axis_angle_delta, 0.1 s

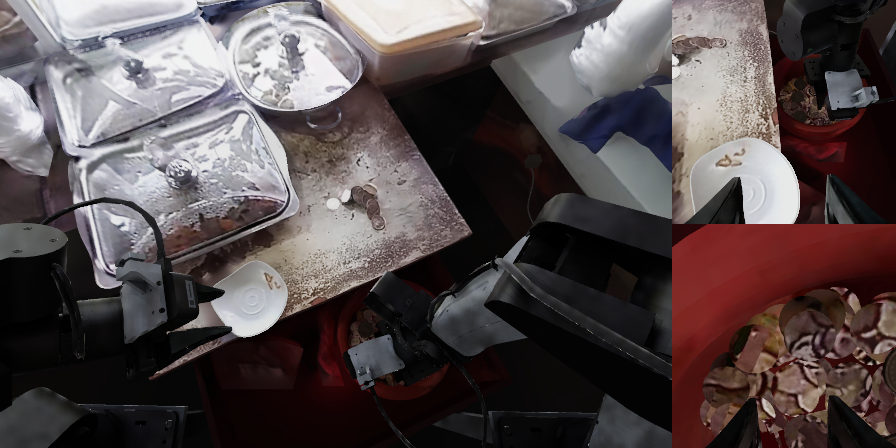R 119 -90 -118, -11 22 -97, 91 42 -1, 34. L 141 142 140, 27 -77 -58, -94 -34 1, 42. Camera 56 -2 566, 42 1 -91, 2 -100 -1

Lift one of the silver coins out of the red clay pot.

right position: 0.1 0.3 -0.2; rotation: 0.92 -0.38 0.07 0.2; gripper: 3.3
left rotation: 0.38 0.93 0.00 0.1; gripper: 4.1
